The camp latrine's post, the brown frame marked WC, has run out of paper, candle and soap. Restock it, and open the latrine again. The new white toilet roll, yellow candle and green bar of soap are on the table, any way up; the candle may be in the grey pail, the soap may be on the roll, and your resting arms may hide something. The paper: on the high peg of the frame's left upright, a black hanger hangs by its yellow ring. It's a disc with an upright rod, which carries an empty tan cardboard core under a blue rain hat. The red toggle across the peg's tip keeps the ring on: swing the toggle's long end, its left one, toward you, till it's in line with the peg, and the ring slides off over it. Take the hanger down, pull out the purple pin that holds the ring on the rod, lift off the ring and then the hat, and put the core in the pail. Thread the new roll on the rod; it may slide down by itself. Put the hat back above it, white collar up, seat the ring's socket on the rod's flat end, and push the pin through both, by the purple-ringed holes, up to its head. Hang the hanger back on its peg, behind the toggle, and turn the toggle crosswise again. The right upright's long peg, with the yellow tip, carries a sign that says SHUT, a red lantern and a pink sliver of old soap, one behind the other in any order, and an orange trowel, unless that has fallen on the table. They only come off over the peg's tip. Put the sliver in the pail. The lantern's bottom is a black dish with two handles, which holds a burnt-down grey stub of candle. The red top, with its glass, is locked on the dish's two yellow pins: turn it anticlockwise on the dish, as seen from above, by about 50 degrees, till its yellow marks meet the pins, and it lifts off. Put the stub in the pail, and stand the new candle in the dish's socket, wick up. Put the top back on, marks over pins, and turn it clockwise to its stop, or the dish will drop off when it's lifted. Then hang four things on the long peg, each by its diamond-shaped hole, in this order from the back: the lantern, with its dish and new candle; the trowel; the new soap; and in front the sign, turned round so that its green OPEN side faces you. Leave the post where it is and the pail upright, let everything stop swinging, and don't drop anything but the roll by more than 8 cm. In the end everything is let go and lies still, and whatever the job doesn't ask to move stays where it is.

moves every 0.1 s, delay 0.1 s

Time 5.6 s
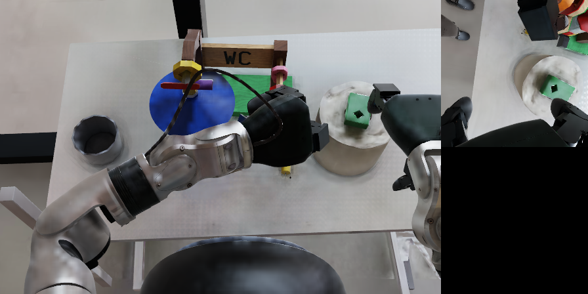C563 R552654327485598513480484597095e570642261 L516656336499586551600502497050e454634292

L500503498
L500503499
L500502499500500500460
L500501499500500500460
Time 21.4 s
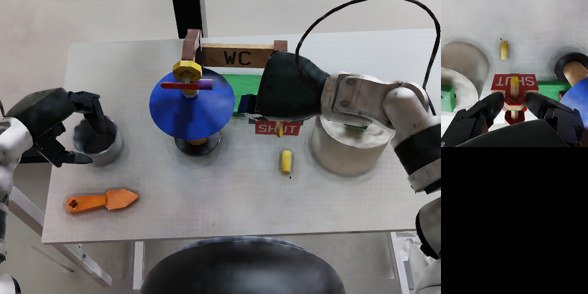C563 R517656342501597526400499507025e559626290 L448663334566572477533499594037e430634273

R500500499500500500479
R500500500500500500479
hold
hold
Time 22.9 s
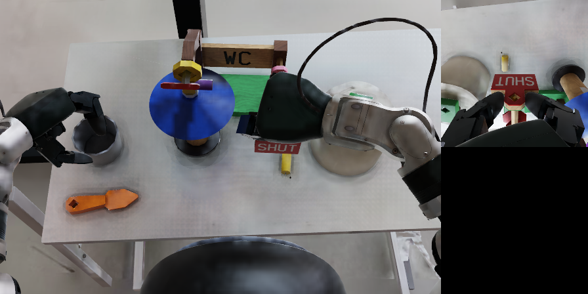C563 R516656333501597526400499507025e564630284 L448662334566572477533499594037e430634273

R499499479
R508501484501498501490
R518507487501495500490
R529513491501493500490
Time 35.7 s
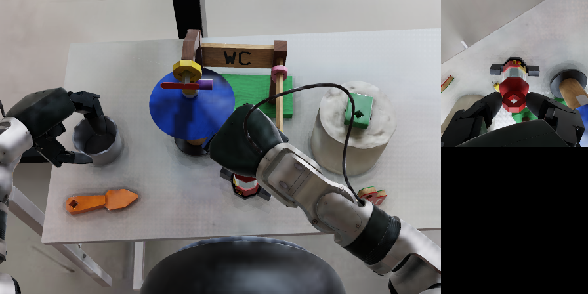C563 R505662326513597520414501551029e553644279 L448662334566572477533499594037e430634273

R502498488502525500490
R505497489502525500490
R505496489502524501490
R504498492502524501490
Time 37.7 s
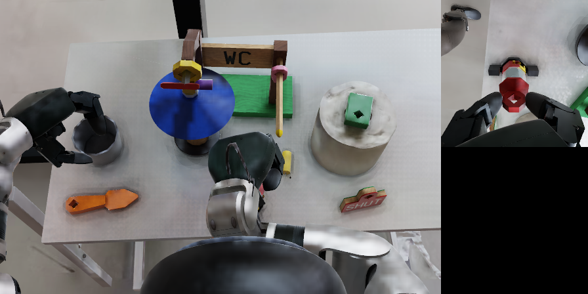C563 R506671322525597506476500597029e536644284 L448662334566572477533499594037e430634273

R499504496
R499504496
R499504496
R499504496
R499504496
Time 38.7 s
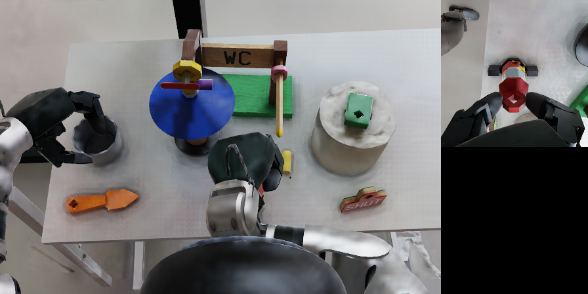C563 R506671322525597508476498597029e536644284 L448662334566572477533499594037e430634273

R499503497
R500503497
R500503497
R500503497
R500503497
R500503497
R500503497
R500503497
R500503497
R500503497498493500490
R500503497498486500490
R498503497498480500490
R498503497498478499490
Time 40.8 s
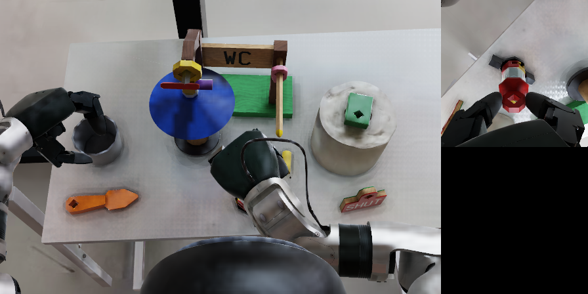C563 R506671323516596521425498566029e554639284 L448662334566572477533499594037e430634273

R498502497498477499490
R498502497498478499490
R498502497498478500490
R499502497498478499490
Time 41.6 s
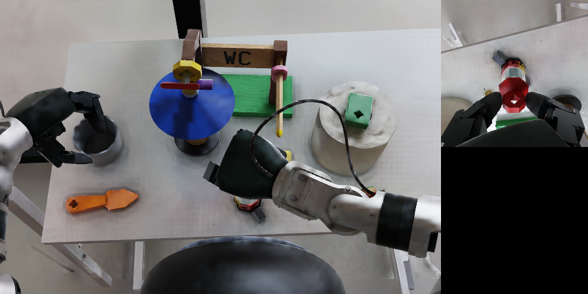C563 R504671323503596527401499516029e563629286 L448662334566572477533499594037e430634273

R501503497497478499490
R502502497497478499490
R503502498498488499490
R504502497498497499490
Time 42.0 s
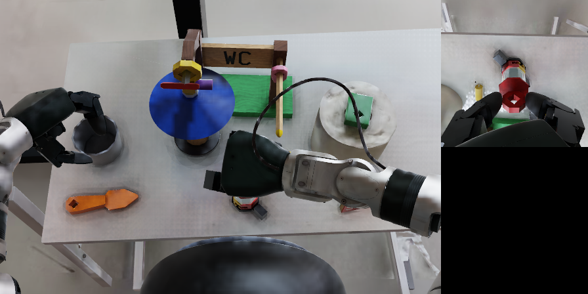C563 R504671323497596527400499494029e563625288 L448662334566572477533499594037e430634273

R503502498499503499490
R503502498498504499490
R502501498498503499490
R502500498
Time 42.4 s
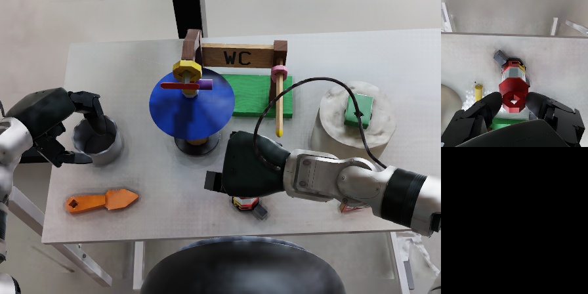C563 R504671323498596527400499495029e563625288 L448662334566572477533499594037e430634273

R502500498
R502500498
R502500498
R502500499
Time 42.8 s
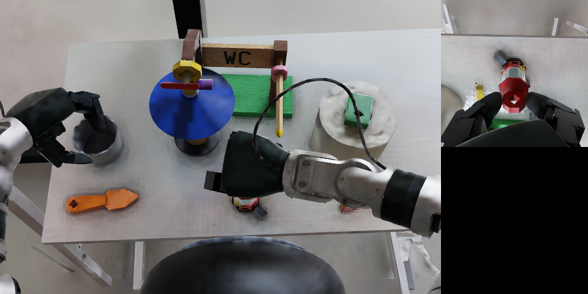C563 R504671323498596526400499496029e563625288 L448662334566572477533499594037e430634273

R502500499
hold
hold
hold
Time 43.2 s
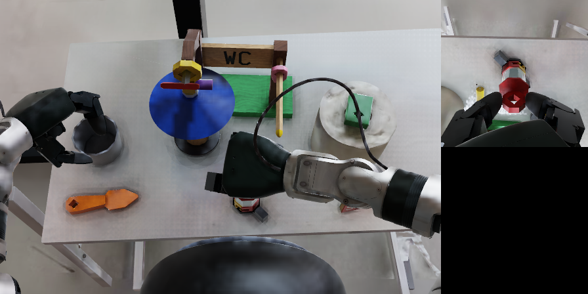C563 R504671322498597525400499496029e563625287 L448662334566572477533499594037e430634273

hold
R499498502
R497496503
R497493503
R497489503
R497484503
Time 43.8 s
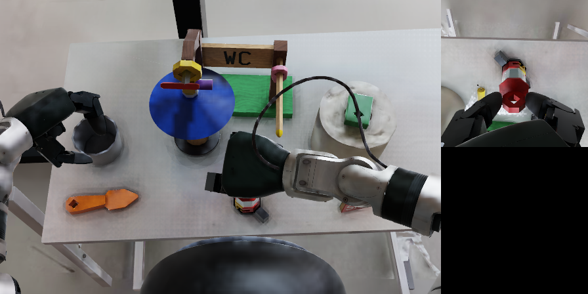C563 R504671322500597523400501496029e563625288 L448662334566572477533499594037e430634273

R497479503502500502490
R497472504504500503490
R497469504504500503490
R502467502503502503490
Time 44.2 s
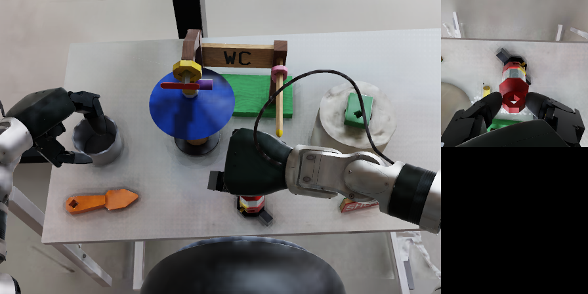C563 R506667321502597522400503496029e565622287 L448662334566572477533499594037e430634273

R507467501503504504490
R518471498503506504490
R525474497504507504490
R527478496503506504490
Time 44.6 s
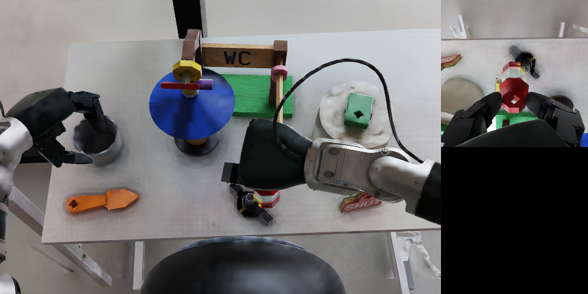C563 R513659319504597522400504502028e570617283 L448662334566572477533499594037e430634273

R525479495503505504490
R527479494503505504490
R528480493503506504490
R529480494503506504490
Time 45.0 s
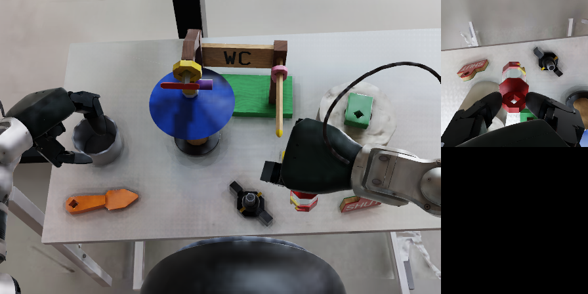C563 R526655316507597522401504512028e578610273 L448662334566572477533499594037e430634273

R528480494504506504490
R529480494504506504490
R528481494503506504490
R526483495503505503490
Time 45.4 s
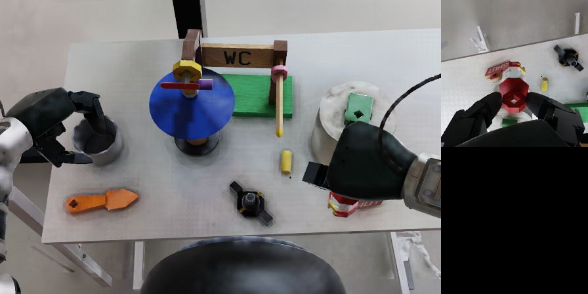C563 R538650312508597522402504520028e581602262 L448662334566572477533499594037e430634273

R522485496503505503490
R518487498503504503490
R512490501503503503490
R510492501502503503490
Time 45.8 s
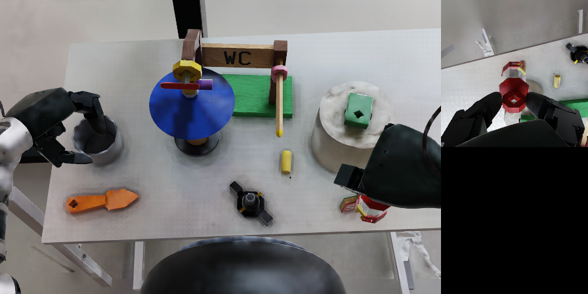C563 R546646309508597522403503525028e580596254 L448662334566572477533499594037e430634273

R510493502502503502490
R510493502503503502490
R509493502503503502490
R509493502503503501490
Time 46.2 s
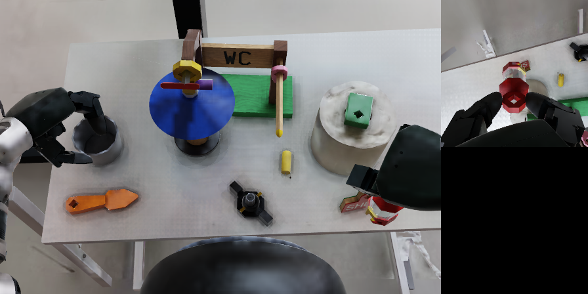C563 R549645307508597522404502527028e579594252 L448662334566572477533499594037e430634273

R509494503503503501490
R509494503503503501490
R508494503503503501490
R505495504503502501490
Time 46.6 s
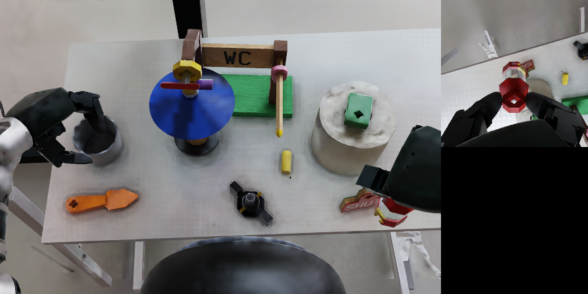C563 R552644306509597522404502529028e579592250 L448662334566572477533499594037e430634273

R503496505503502502490
R502497505503501502490
R502497505
R502496506
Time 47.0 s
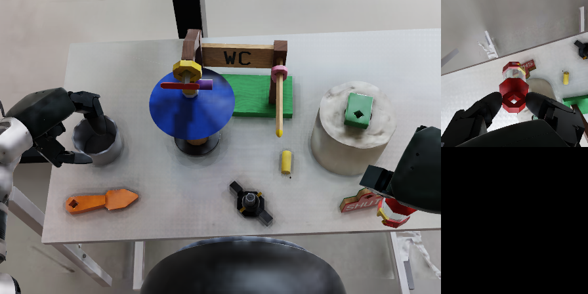C563 R552643306508597522404501530028e578592250 L448662334566572477533499594037e430634273

R502497504
R501498503
R500498502
hold
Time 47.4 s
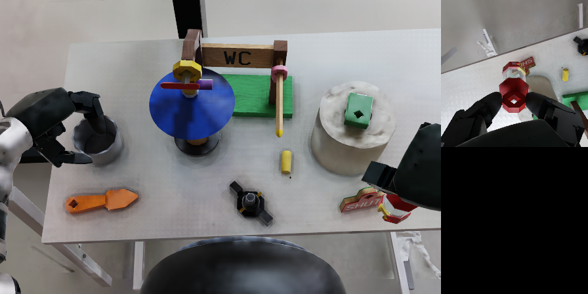C563 R553643307507597524405500530028e578592250 L448662334566572477533499594037e430634272

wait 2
L512504493500505502500
L525508485501510505500
L531510477502514507500
L530509472504515508500
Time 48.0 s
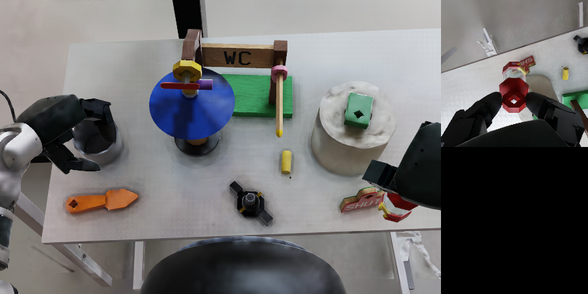C563 R553642307507597524405500530028e578592250 L452664330562573473540500592037e429636270

L522507476504513507500
L522506476504513508500
L524507475505513510500
L519507480504510508500
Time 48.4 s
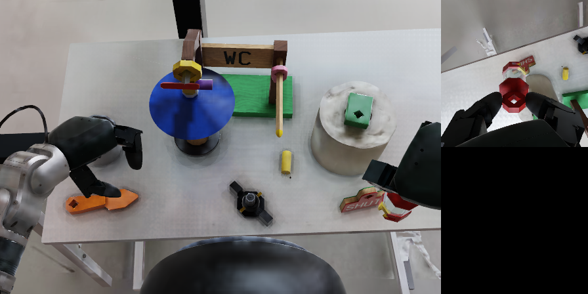C563 R553642307507597524405500530028e578592250 L461667321551579466554501584037e428637265

L522507483505509508496
L527510484505510509500
L526510485505509508500
L529510487506510507500
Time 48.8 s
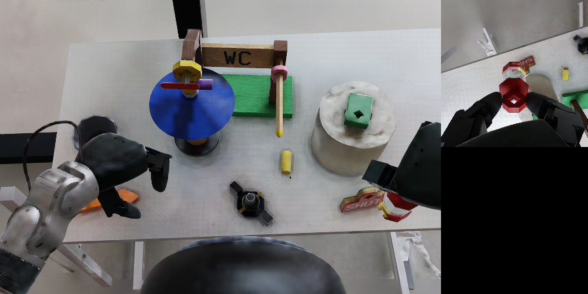C563 R553642307507597524405500530028e578592250 L469670314539585465564502577037e429639262

L533510488506510507500
L534509489506511507500
L536507492507510506500
L538506494507511505500
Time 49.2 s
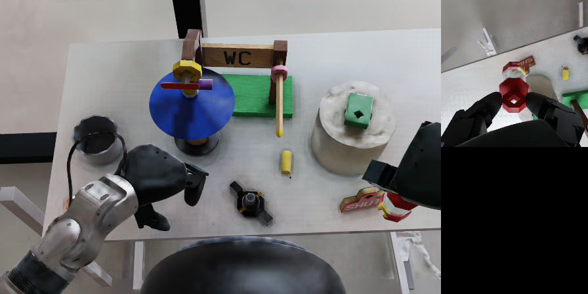C563 R553642307507597524405500530028e578592250 L480673310529590467573502568037e433643264

L535504496506509504500
L534505501506509505500
L535505506506509505500
L531506507505509504500
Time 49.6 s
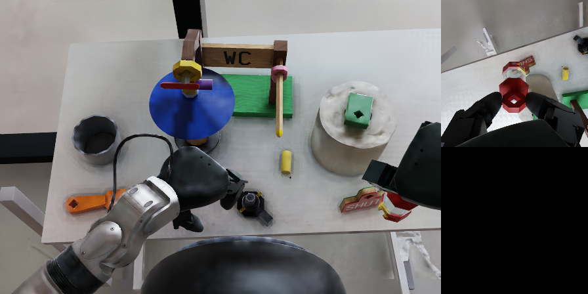C563 R553642307507597524405500530028e578592250 L493673310522593472581499559037e439647269

L523509510504507505500
L518510512503506505500
L516509513503506504500
L512508511502505504500
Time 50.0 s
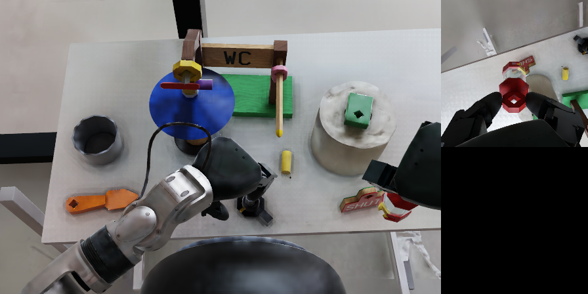C563 R553642307507597524405500530028e578592250 L501675315515596475585500553037e446648275

L509505506501503503500
L506505505501503502500
L504505506501503501500
L504504507501503501500
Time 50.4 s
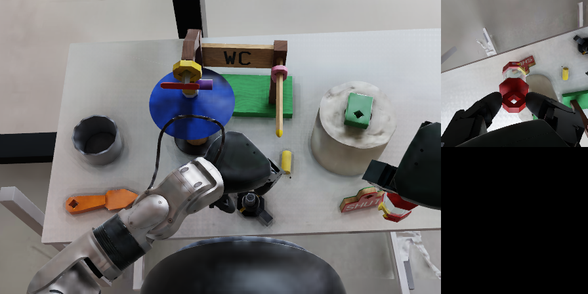C563 R553642307507597524405500530028e578592250 L503677318511596476587502550037e449647279

L505504506500503501500
L505504505500503501500
L505504505499503501500
L505503503
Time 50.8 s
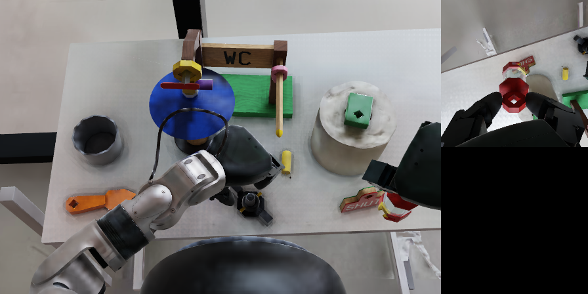C563 R553642307507597524405500530028e578592250 L503678321509597476588504548037e450646281

L505501500
L505500498
L505499498
L505499498
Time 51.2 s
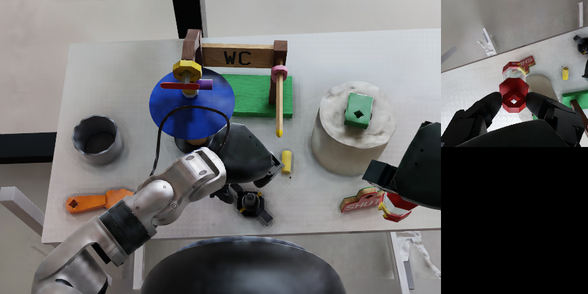C563 R553642307507597524405500530028e578592250 L503679322508597476588505547037e451645282

L505499498
L504499499
L503499500
hold
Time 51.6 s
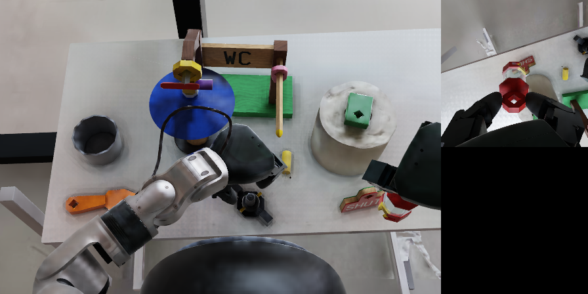C563 R553642307507597524405500530028e578592250 L505679322508597475588504546037e451645282

hold
hold
L500505498
L500509497
L499510496
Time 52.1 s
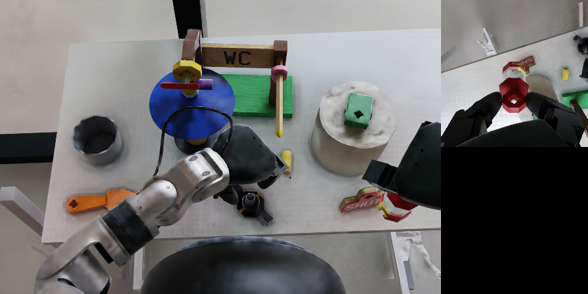C563 R553642307507597524405500530028e578592250 L505680321509596475589504546037e452645282

L499510497
L500510499
L500510500
L500509500
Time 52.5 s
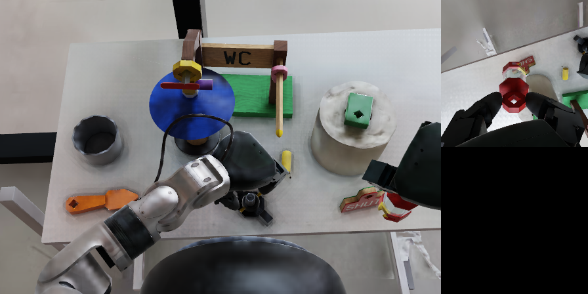C563 R553642307507597524405500530028e578592250 L505682320509596475589503546037e452646281

L500507500
L499506500
L499504500
L499503500
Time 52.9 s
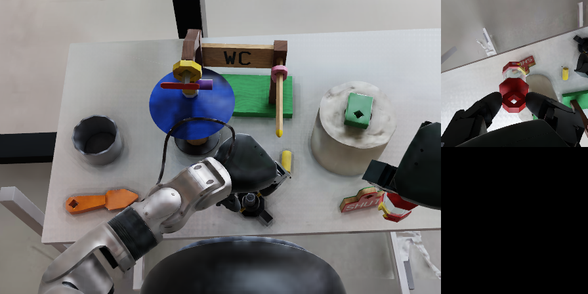C563 R553642307507597524405500530028e578592250 L506684320509596475588504546037e453647281

L499502500
L499502500
hold
hold
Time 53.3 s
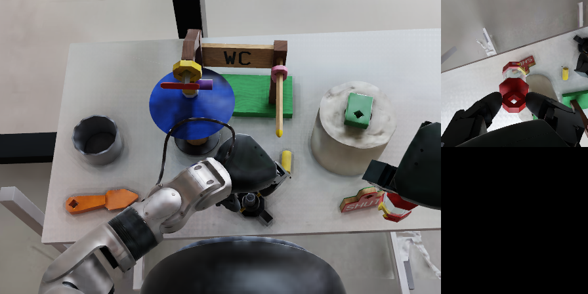C563 R553642307507597524405500530028e578592250 L506685320509596475588504546037e453647281

L500501499501500500465
L500501499501500500465
L500500500501500500477
L500499501500500500489
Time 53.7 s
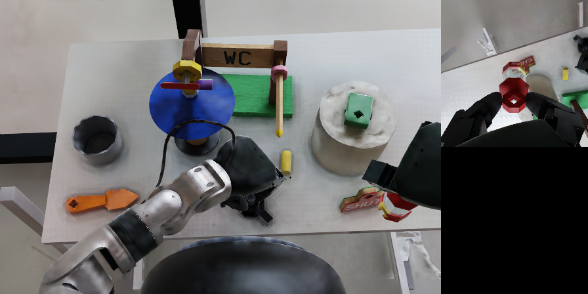C563 R553642307507597524405500530028e578592250 L505685320508597476588504546015e453647281

L501499500500500500489
L501499500500500500489
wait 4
L502498501
L503496503
L503492502
L501490501
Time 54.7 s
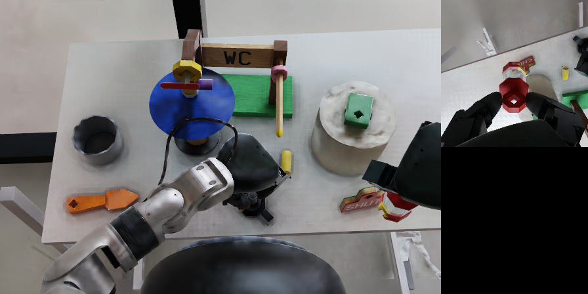C563 R553642307507597524405500530028e578592250 L506684321508597476589504546015e453647281

L499483496501498499490
L498477493502497499490
L496467491504494500490
L495460492505491500490
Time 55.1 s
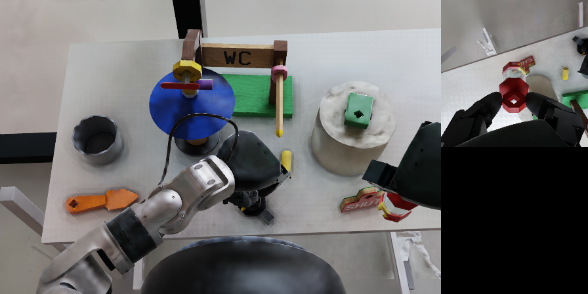C563 R553642307507597524405500530028e578592250 L506678319508597477588504548015e452647280

L486458496505488500490
L479459499503487500490
L470468502502485500490
L466475504501485499490
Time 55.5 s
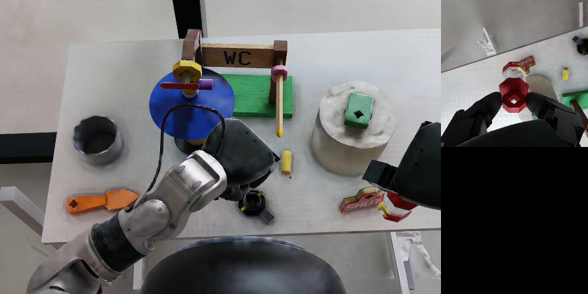C563 R553642307507597524405500530028e578592250 L501664317510598482581503558015e448646279

L465481505501485498490
L464486506501485498490
L462490507501484498490
L462492508501484499490
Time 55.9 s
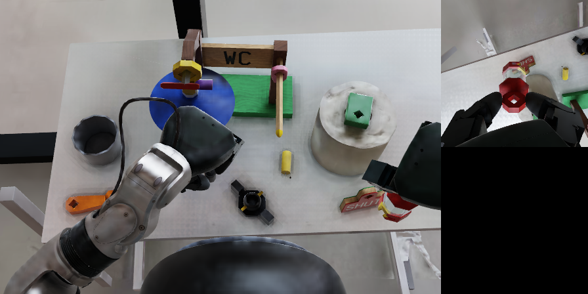C563 R553642307507597524405500530028e578592250 L489658319513598486569501572015e442644277

L462495512501484499490
L461498514501485500490
L463500515501486500490
L464503518500485500490
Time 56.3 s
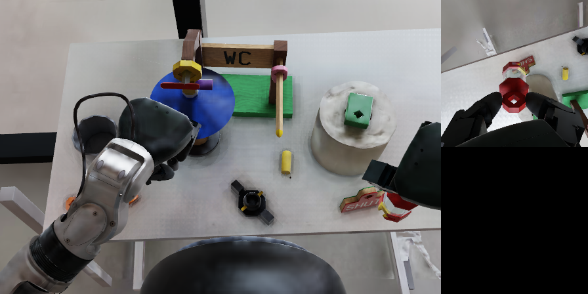C563 R553642307507597524405500530028e578592250 L476656323515598490556500583015e437643273

L464505521500485500490
L471505517499488500490
L471507519498489499490
L469508523498488499490
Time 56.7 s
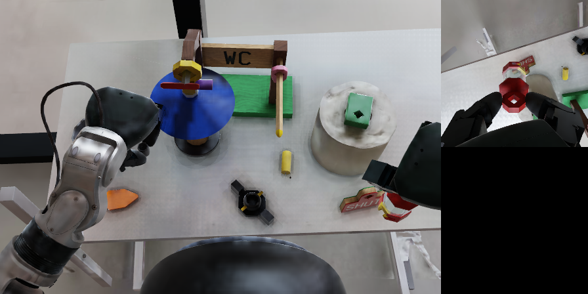C563 R553642307507597524405500530028e578592250 L466658329517598493543500590015e435641272

L473507519499489499490
L473509519498488499490
L470510521498487498490
L472510520498488498490
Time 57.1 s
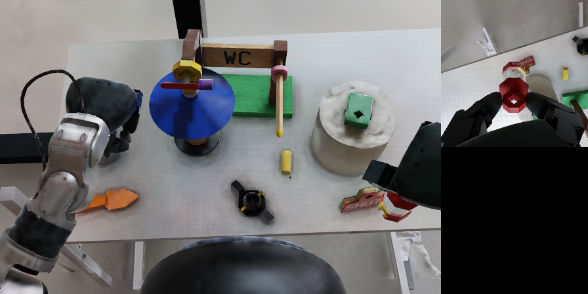C563 R553642307507597524405500530028e578592250 L457661338519598493529501596015e435640275

L471515517498488498490
L469519516499486498490
L466521516499485498490
L476513510499489499490
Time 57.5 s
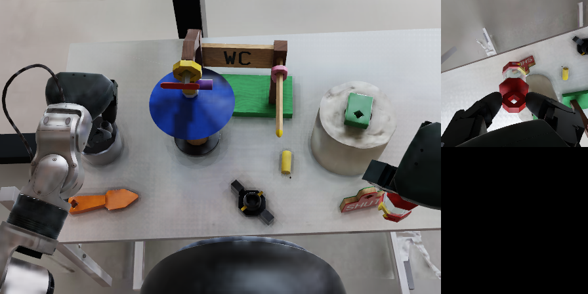C563 R553642307507597524405500530028e578592250 L449666343522597494517502599015e437639277

L481514507499490499490
L485516506499490499490
L485516506499491500490
L488514503499494500490
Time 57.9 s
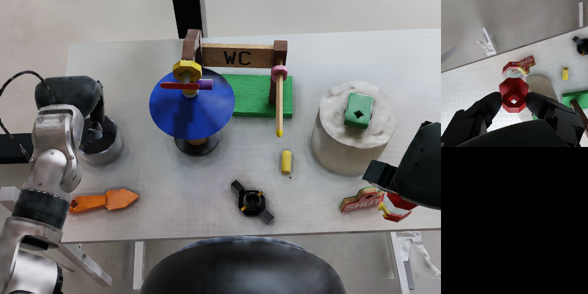C563 R553642307507597524405500530028e578592250 L444672346525597495506503600015e439640279

L492513501499497501490
L495508500
L496507500
L496507501
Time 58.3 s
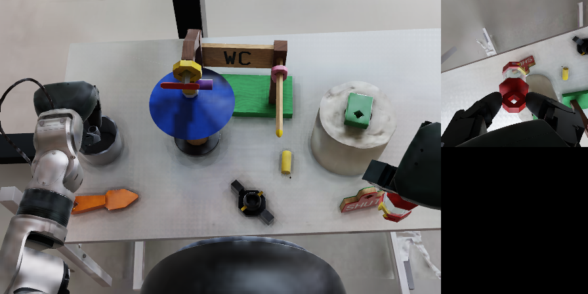C563 R553642307507597524405500530028e578592250 L442676346526597495502504600015e440640280

L496508501
L497505500
L497505500
L497506500
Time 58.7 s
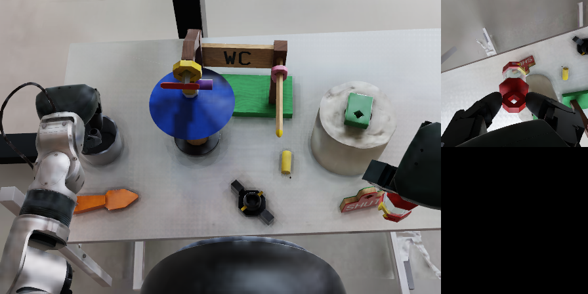C563 R553642307507597524405500530028e578592250 L442678346526597495502504600015e441641280

L496508500
L496505500
L496502500
L497500500500500501514
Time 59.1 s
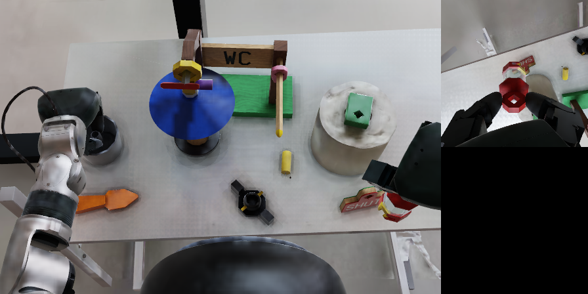C563 R553642307507597524405500530028e578592250 L442680346526597495502504600015e442641280

L497499500500500501514
L497499500500500501510
L498500500500500501507
L498500500500500501506
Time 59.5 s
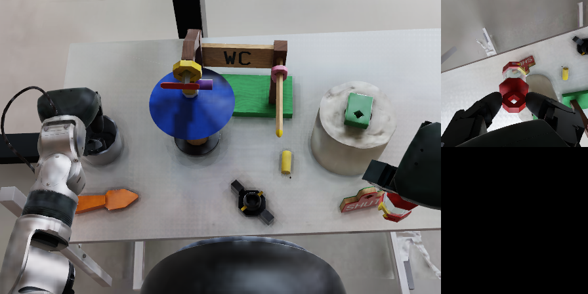C563 R553642307507597524405500530028e578592250 L442680346525597495502504600017e442641280

L498500500501500501505
L499499500500500501505
L499499500500500500505
L499500499500500500505
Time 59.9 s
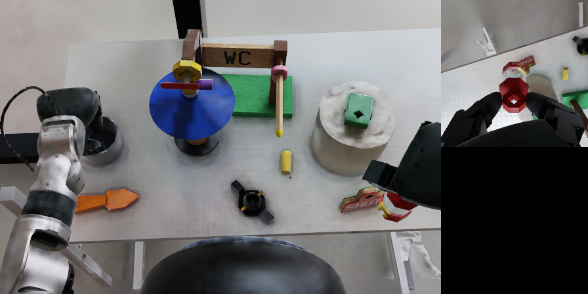C563 R553642307507597524405500530028e578592250 L442680346525597496502504600018e441641280

L500500500500500500505
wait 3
L500491501
L500482502
L501471501503500501500
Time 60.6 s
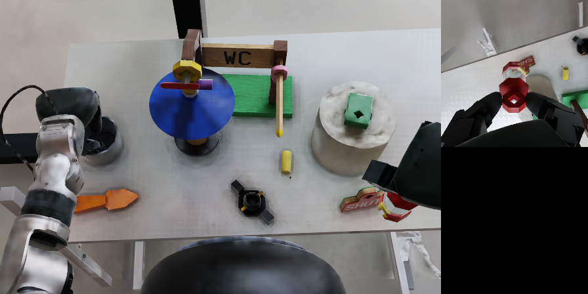C563 R553642307507597524405500530028e578592250 L441679346524597495502505600018e441641280

L502467499505501502500
L500460490511502506500
L497455481516502510500
L499452477519502513507
